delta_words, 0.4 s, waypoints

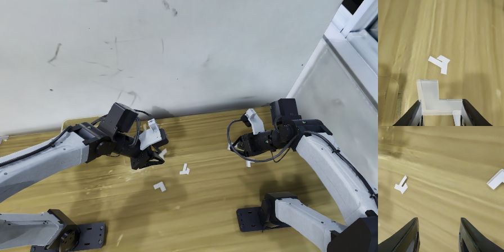R 197 594 309, -55 81 23, 80 42 44, 37. L -59 602 271, 70 71 8, 28 -17 -94, 34. Camera 729, 5 84 54, 100 -6 0

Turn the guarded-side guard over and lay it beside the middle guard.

R left 63 up 75 away 10 tipaway 18 ccw 19 tipleft 26 open 1 L right 52 up 74 away 24 tipnear 1 cw 3 tipright 33 close 4
